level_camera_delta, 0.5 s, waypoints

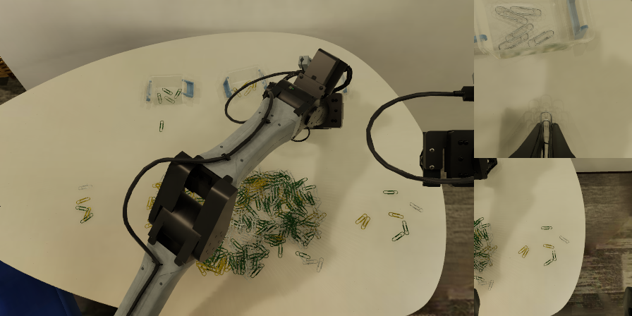R 280 560 265, 2 90 43, 100 0 -3, 98. L 148 810 495, 36 83 43, 93 -30 -20, 7. Camera 853, -4 90 44, 100 4 0

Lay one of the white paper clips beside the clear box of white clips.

R500500500500500500501 L501514505501498501499
